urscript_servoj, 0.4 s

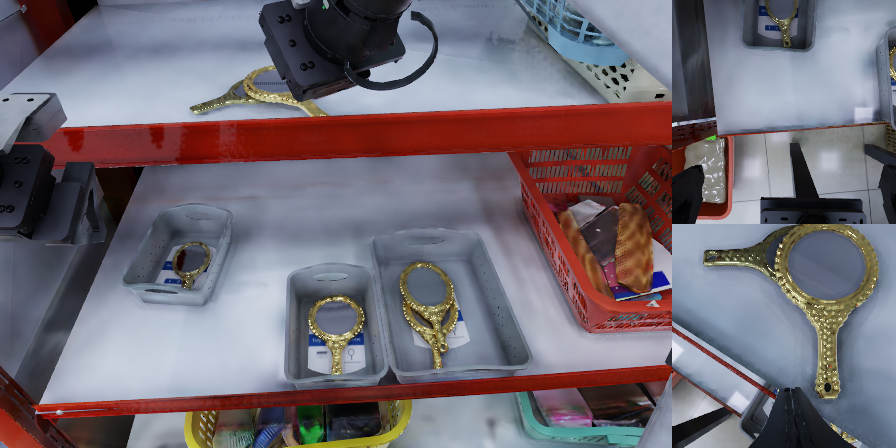R joints 45 99 124 -73 5 5, 306 57 389, 53 41 -74, 61 -79 0, 0. L joints 23 61 83 -88 9 20, 190 282 309, 43 1 -90, 2 -100 0, 90. Camera -85 3 567, 75 5 -66, 5 -100 -2
servoj([0.7861, 1.7255, 2.1629, -1.2753, 0.0849, 0.0930]) # right
rq_move(255) # right
servoj([0.3929, 1.0662, 1.4465, -1.5296, 0.1533, 0.3440]) # left
rq_move(0) # left

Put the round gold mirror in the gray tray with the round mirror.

servoj([0.7263, 1.9111, 2.4199, -1.3743, 0.0809, 0.1036]) # right
rq_move(168) # right
